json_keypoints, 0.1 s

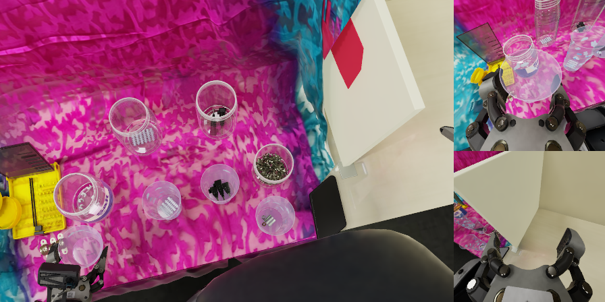R 354 -440 347, 88 39 -28, 40 -92 -2, 121. L 289 328 149, 91 -21 -35, -29 -94 -20, 88. Camera 195 36 1046, 25 -6 -97, -23 -97 0
{"right": {"points": [248.5, -486.9, 380.5, 325.7, -375.9, 348.1, 381.9, -504.7, 345.6]}, "left": {"points": [178.9, 352.7, 190.5, 273.2, 277.4, 138.3, 304.1, 378.3, 159.5]}}

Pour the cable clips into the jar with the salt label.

{"left": {"points": [160.8, 339.0, 154.1, 257.4, 262.6, 115.4, 284.1, 354.0, 118.7]}}
